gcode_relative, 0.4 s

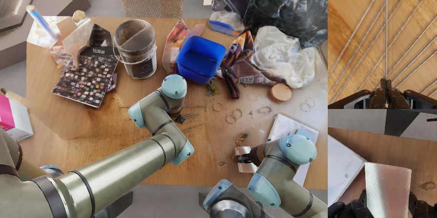R 242 -331 45, 0 0 -100, -11 99 0, 65. L 419 -14 37, 0 0 -100, 59 81 0, 3. Camera 172 9 794, 36 1 -93, 3 -100 -1

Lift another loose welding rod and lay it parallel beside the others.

T1 G91 G1 X0.0 Y0.0 Z0.0 A0.0 B0.0 C0.0 S48.1
T2 G91 G1 X-74.2 Y-5.6 Z-4.8 A0.1 B0.0 C-24.7 S0.0
